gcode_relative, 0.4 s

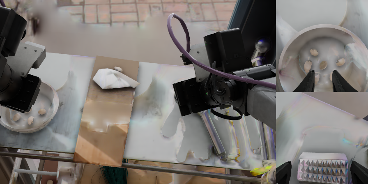R 457 -190 26, 51 16 -84, 30 -95 0, 75. L 429 167 57, 32 -12 -94, -36 -93 -1, 21. Camera -6 2 714, 56 -8 -82, -5 -100 6

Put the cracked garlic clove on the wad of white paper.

T1 G91 G1 X23.9 Y64.3 Z53.1 A0.0 B-9.1 C20.8 S33.3
T2 G91 G1 X0.0 Y0.0 Z0.0 A0.0 B0.0 C0.0 S22.5
